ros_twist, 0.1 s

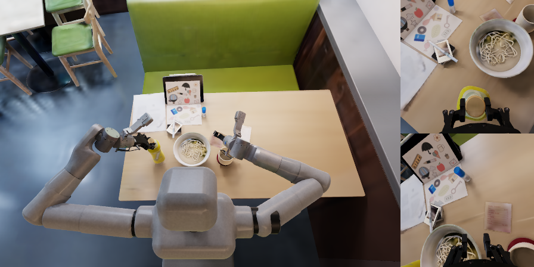R 448 -121 196, 65 26 -72, -17 -87 -46, 27. L 384 216 251, 36 -45 -81, -78 -63 0, 31. Camera -88 -23 1238, 46 0 -89, -1 -100 0

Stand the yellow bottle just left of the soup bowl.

right_twist: {linear: {x: 0.000, y: 0.000, z: 0.000}, angular: {x: 0.00, y: 0.00, z: 0.00}}
right_gripper: {position: 0.028}
left_twist: {linear: {x: 0.085, y: -0.111, z: -0.027}, angular: {x: 0.00, y: 0.01, z: -0.14}}
left_gripper: {position: 0.000}
